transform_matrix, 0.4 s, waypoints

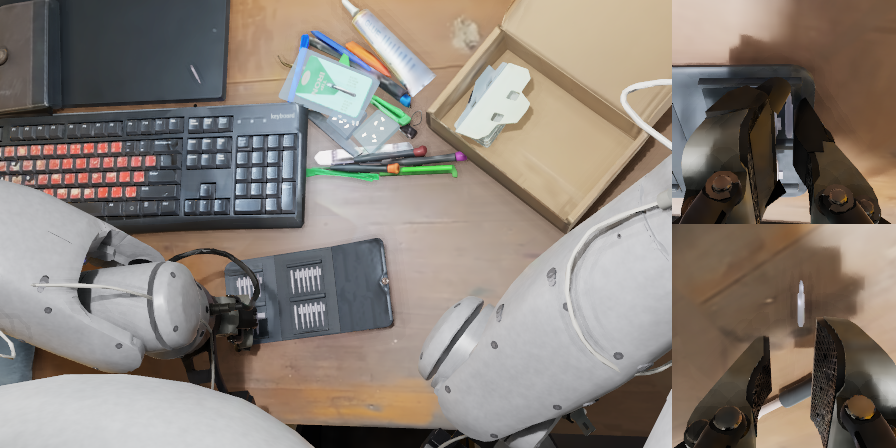R 149 -188 36, 0 0 -100, 54 84 0, 18. L 182 119 14, 0 0 -100, -16 99 0, 2. Camera 152 -201 854, 17 23 -96, 5 -97 -23
right matrix: -0.842 0.540 0.002 0.149 0.540 0.842 -0.002 -0.188 -0.003 -0.001 -1.000 0.036; gripper: 0.018
left matrix: -0.987 -0.160 -0.001 0.182 -0.160 0.987 -0.005 0.119 0.002 -0.004 -1.000 0.014; gripper: 0.002

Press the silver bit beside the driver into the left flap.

right matrix: -0.842 0.539 0.002 0.147 0.539 0.842 -0.001 -0.182 -0.002 0.000 -1.000 0.024
left matrix: -0.987 -0.159 0.000 0.183 -0.159 0.987 -0.005 0.119 0.001 -0.005 -1.000 0.015; gripper: 0.000
